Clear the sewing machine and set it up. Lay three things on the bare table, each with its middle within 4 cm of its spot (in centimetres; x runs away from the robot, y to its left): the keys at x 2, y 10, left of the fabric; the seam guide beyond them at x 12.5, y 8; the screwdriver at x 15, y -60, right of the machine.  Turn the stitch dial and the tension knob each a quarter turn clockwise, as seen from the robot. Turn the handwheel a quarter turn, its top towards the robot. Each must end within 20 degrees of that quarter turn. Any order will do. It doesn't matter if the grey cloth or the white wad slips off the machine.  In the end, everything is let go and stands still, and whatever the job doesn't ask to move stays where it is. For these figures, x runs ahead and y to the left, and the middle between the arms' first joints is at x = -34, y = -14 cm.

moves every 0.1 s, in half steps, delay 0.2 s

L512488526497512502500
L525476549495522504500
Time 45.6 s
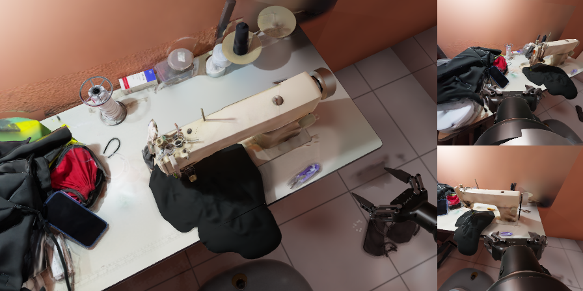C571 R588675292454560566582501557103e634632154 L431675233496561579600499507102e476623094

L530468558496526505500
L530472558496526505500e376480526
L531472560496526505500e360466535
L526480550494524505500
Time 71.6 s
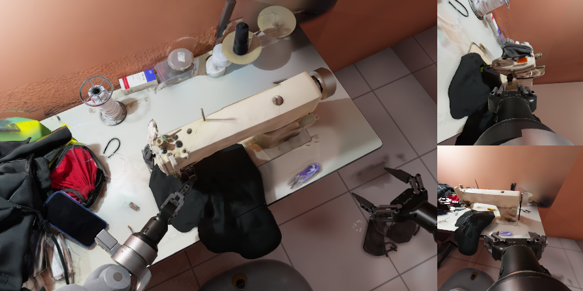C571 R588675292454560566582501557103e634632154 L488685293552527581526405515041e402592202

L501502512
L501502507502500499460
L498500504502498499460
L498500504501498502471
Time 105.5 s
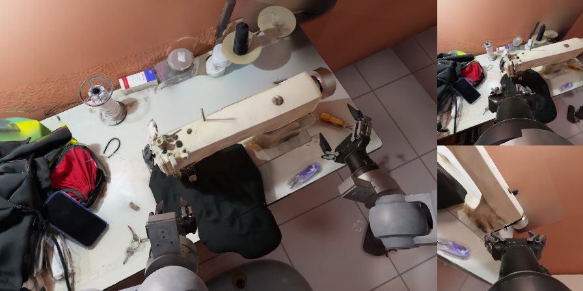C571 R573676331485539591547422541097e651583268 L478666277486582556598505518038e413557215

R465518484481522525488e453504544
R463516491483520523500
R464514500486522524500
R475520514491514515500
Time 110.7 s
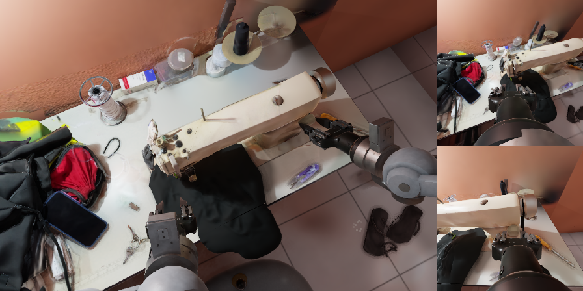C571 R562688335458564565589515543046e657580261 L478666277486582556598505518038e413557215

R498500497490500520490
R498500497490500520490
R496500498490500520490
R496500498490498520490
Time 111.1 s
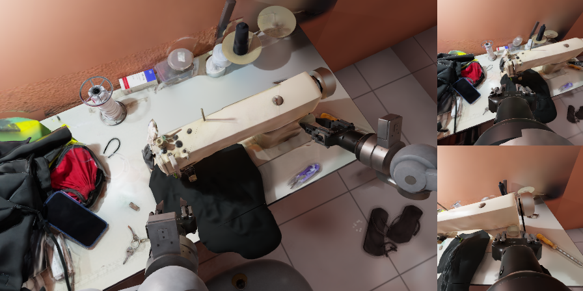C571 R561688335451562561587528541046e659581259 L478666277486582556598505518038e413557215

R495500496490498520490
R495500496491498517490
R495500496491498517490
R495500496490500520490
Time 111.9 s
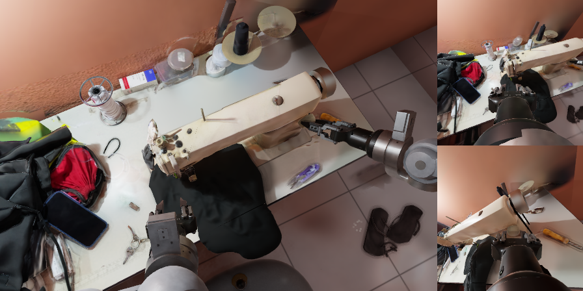C571 R562688335435554553575555535046e661583257 L478666277486582556598505518038e413557215

R495500496489498519490
R495500496489498519490
R494498495490498520490e483496523
R494498495490498520490e481496528
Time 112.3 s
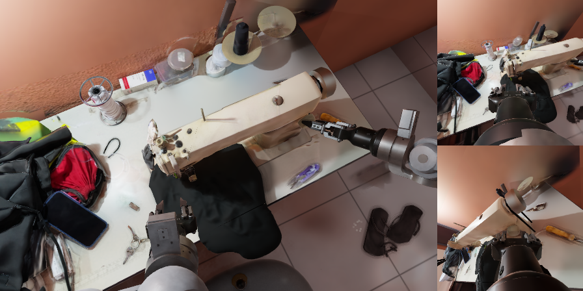C571 R562688335428549549567567531046e660584258 L478666277486582556598505518038e413557215

R494498495492498519490
R494498495492498519490
R494498495490498520490
R494498495490498520490e475504530
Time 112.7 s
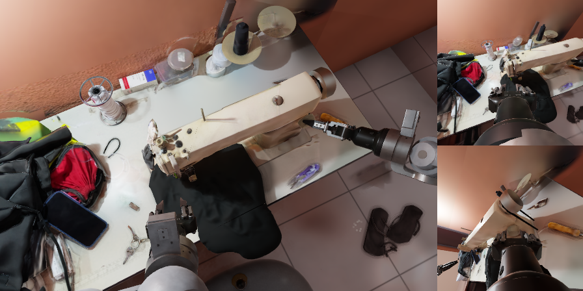C571 R562688335422542547557578526046e657584262 L478666277486582556598505518038e413557215

R494498495492498516490e473498531
R494498495496498511490
R494498495498498507490
R494498495
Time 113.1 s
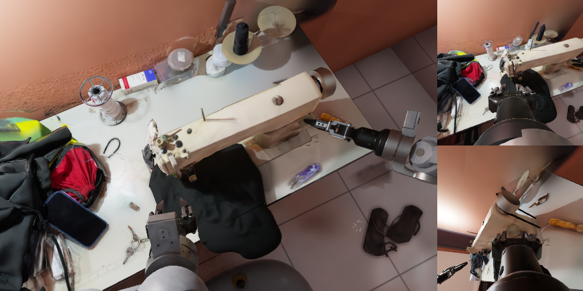C571 R562688335418535544548585522046e653585266 L478666277486582556598505518038e413557215

R494498495
R494498495
R494498495
R494498495
R494498495
R494498495
R494498495498498501521
R494498495498498501521
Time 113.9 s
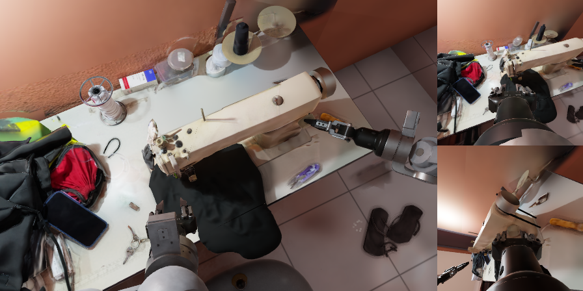C571 R562688335417534544547586521046e653585267 L478666277486582556598505518038e413557215

R494498495498498501519
R496498495498500501507
R499500496
hold
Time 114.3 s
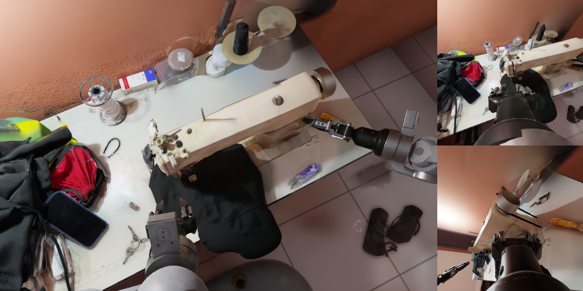C571 R561687335417534544546586521065e652585267 L478666277486582556598505518038e413557215

hold
hold
R525486486
R547472476
R544478481
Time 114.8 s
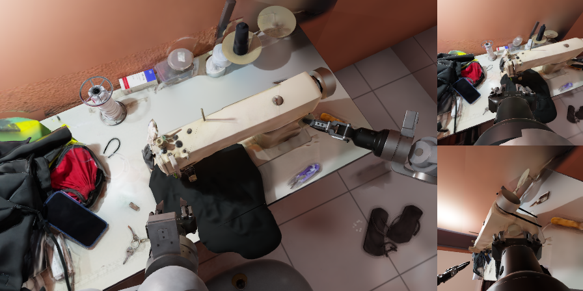C571 R561687334417534543546586521065e653585267 L478666277486582556598505518038e413557215

R530462487504500495500
R528444484507498489500e556484406
R528420491510502487500
R519414492511502484500
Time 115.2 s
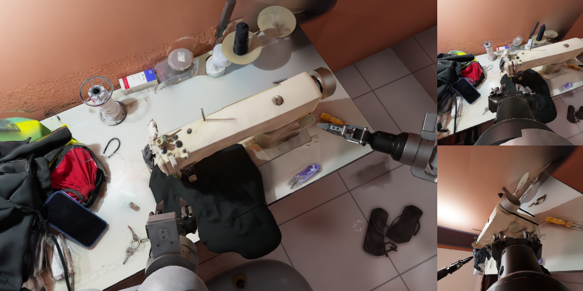C571 R570681329418537543549584522065e662583254 L478666277486582556598505518038e413557215

R504434502511502494500
R496462508507502502500
R498494501
hold
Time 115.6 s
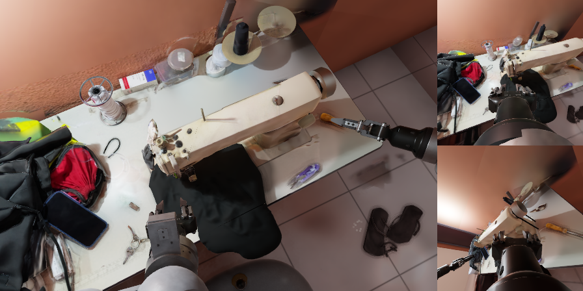C571 R573669328421541546556578526065e672588231 L478666277486582556598505518038e413557215

hold
hold
hold
hold
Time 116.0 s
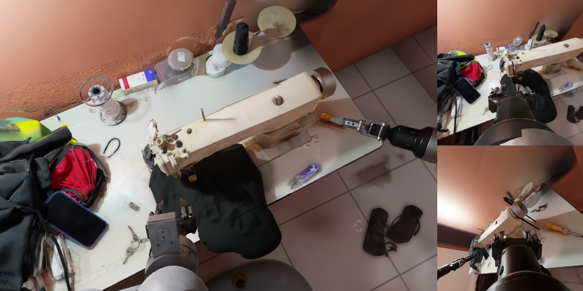C571 R573669328421541546556578526065e672588230 L478666277486582556598505518038e413557215

hold
hold
hold
hold
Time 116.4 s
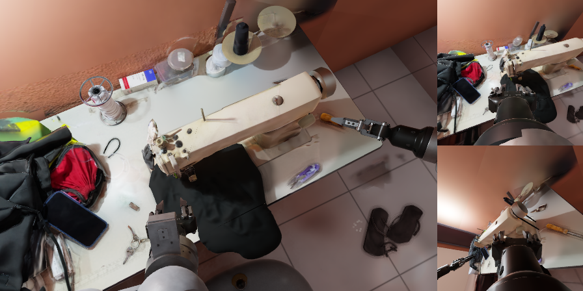C571 R573669328421541546556578526065e672588230 L478666277486582556598505518038e413557215

hold
hold
hold
hold
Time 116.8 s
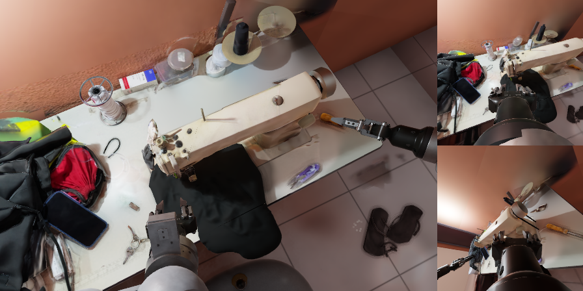C571 R573669328421541546556578526065e672588230 L478666277486582556598505518038e413557215

done
